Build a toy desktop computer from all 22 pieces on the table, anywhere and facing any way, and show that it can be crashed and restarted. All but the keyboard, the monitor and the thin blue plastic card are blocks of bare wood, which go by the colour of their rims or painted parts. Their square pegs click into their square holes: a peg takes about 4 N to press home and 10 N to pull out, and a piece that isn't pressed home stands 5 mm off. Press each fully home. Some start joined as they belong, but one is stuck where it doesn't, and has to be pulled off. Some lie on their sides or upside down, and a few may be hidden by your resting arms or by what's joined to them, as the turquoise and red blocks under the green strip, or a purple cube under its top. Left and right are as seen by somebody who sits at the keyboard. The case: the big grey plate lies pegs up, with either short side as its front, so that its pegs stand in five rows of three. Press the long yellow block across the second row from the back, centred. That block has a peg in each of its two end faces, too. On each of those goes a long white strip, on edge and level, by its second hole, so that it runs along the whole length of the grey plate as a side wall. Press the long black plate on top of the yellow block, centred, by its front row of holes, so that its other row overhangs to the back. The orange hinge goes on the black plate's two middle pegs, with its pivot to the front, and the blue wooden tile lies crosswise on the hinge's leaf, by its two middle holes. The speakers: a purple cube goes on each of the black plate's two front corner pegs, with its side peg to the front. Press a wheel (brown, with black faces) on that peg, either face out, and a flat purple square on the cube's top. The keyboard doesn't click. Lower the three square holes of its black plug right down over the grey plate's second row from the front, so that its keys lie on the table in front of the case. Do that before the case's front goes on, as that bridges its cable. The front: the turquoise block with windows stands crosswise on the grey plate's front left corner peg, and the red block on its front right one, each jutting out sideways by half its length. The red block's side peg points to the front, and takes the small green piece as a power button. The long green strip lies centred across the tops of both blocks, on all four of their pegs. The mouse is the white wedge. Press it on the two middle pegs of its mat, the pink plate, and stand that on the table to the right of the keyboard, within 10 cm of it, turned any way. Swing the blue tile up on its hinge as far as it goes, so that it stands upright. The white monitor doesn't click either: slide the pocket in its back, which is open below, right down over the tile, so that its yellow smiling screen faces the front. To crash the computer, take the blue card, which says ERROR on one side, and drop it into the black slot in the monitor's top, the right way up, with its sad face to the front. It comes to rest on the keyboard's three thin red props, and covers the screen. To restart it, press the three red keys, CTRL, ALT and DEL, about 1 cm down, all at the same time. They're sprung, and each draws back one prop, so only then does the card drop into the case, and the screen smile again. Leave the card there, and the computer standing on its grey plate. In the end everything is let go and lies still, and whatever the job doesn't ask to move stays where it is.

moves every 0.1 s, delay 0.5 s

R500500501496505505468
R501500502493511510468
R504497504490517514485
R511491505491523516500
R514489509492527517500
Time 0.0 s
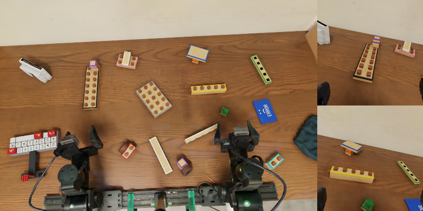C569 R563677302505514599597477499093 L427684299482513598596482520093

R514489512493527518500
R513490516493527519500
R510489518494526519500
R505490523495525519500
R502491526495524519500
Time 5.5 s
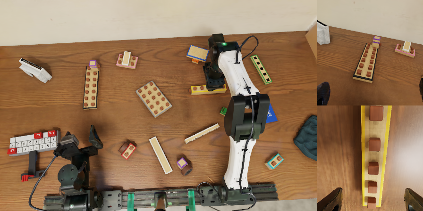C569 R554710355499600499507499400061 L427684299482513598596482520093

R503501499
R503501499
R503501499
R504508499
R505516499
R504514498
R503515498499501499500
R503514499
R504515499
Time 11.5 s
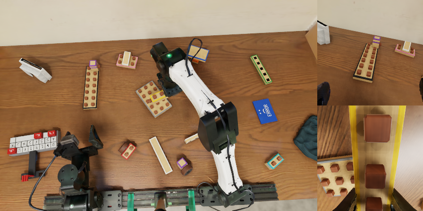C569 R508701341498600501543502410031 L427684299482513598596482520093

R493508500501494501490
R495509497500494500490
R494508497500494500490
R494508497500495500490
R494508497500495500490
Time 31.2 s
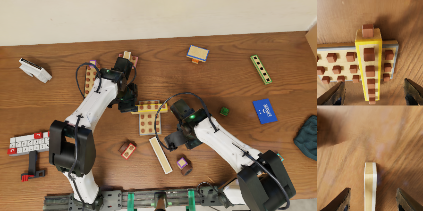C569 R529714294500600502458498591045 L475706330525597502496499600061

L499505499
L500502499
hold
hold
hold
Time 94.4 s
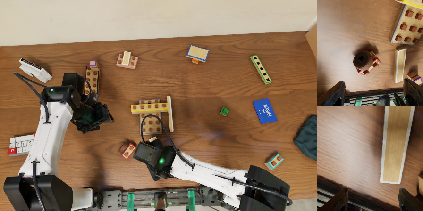C569 R500712265494600497590507543050 L450687304533594498589469533061

R519511503505500491500 L499490498504501499500
R519511504504500491500 L499490498504501499500
R519510504504500491500 L499490498504501499500
R519510504504500491500 L499490498504501499500
R519510504504500491500 L499492499503500499500
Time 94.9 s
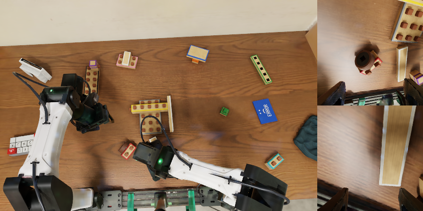C569 R501714265495600497590506543050 L450687303534594498590468530061

R519510504504500491500 L499493499
R519510504504500491500 L499494499
R516509503504500492500 L499494499
R511506503503500494500 L499494499
R507504502502499496500 L499493499
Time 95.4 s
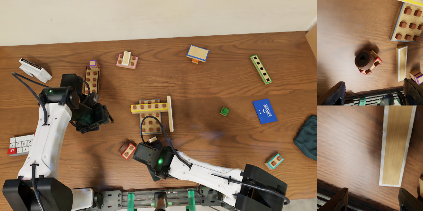C569 R501714264495600497590506543050 L450687303534594499590468529061

R506503501502499497500 L499494499
R505502500501499497500 L499494500
R505502500 L499495500
R504502500 L499495500
R504501500 L499495500
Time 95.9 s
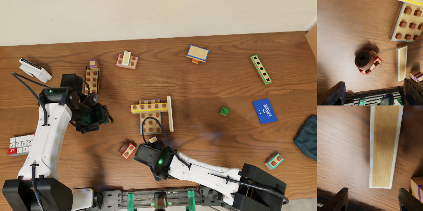C569 R504716266500600500590500543050 L450687303534594499590468529061

R504501500 L499495500
R504501500 L499495500
R503501500 L499496500
R503501500 L499497500
R502501500
R502501500
R502501500
hold
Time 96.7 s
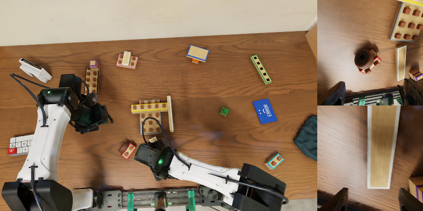C569 R504716266501600500590499543050 L450686303534594500590467529061

hold
R502509499
R502515499
R502518499
R501512500
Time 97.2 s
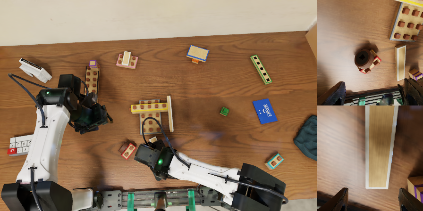C569 R505716266502600501590498543050 L450685303535594500590467529061

R500509500
R499509501
R500510500501501501500
R500510500
R500509500
R499509501
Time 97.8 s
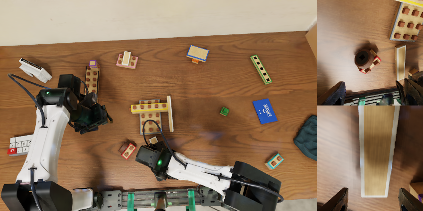C569 R506721265504600500590496543050 L450685303535594500590467529061

R500508500
R500505500
R499502500
R498501501
R498501501
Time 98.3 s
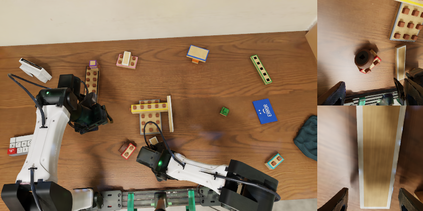C569 R506725265503600501590497543050 L450685303535594500590467529061

R498501501500501501460
R498501501500501501460
R498500501500501501469
R498500501500501501469
R498500501500501501469
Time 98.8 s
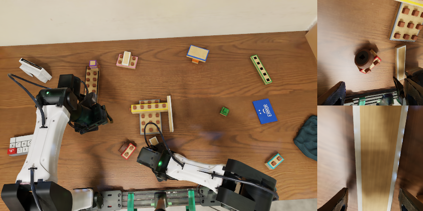C569 R506726265504600501590496544050 L450685303535594500590467529061

R498500501
R498500501
R498500501
R498500501
R498500501
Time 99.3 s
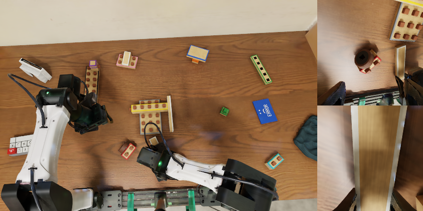C569 R506726265504600501590496543031 L450685303535594500590467529061

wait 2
R495485501501500502490 L500498501497494498478
R491471502501500504490 L500497501493488496478
R489469503502500505490 L501498502493488496490
R479462509509500509490 L501498504491485495500
R475459511514501510490 L501497506489482493500
R480466510513501508490 L500500507490485494500
R481466518515502507490 L500500509490485494500
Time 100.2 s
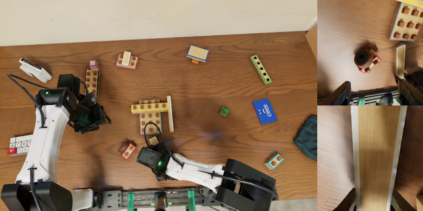C569 R507726265505600500590495543031 L449684302535594500589466531045

R483466526516502506490 L500499510490484493500
R481464528517501506490 L500498511491484493500
R481464533518501506490 L499498512491484493500
R482464537518501506490 L499498514490484492500
R484466538517501506490 L499498515490484492500
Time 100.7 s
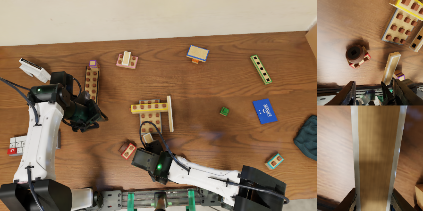C569 R500715267497600509591499542031 L449681304541591501580463548040

R483468541517501505490 L498499517490484492500
R483470544517501504490 L498499517490483492500
R483473544517501503490 L498499518489484492500
R484476544516500503490 L498500518489484491500
R484477545516500502490 L498501520490483490500
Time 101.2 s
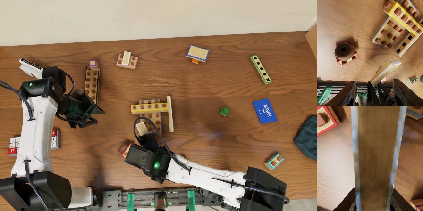C569 R493706276491596526592498540031 L447677308548588503566461564040

R485478544516500502490 L497502520490484490500
R484479544516500502490 L498503520489484490500
R484480544516501501490 L498504519488484490500
R484480543516501501490 L499505518487485491500
R483482543517501501490 L499505517486485491500
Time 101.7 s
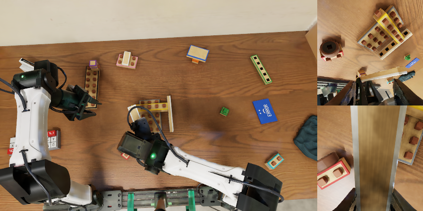C569 R484698291483589543593499537031 L445674314555583507549461578040

R483483543518501502490 L499506517485485490500
R484485541517502501490 L499507516485485491500
R485491540518502500490 L499509516484484490500
R482495541519503501490 L500509516483482489500
R490497530515502498490 L500509512485485491500
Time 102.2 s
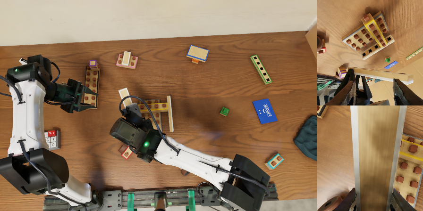C569 R475693307478579558593500536031 L443672322562578512530463588040

R493503524515503497490 L501510512484485490500
R490503523518503500490 L502511513484483489500
R492510518520504500490 L503513512481481488500
R499521509518504496490 L505514510478481488500
R503524503516504495490 L506517506474482489500
